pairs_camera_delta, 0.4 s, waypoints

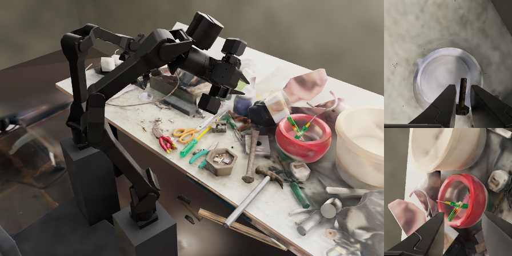R 128 -103 931, 79 32 52, -40 92 5, 24. L -210 -179 1597, 18 59 79, 96 -30 0, 8. Camera 872, 0 -80 -59

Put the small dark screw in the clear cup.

R: position x=+0 y=+0 z=+0 rotation rx=+0.0 ry=+0.0 rz=-0.1 grip=+1 | L: position x=+0 y=+19 z=+15 rotation rx=+0.0 ry=-0.4 rz=+0.1 grip=-8
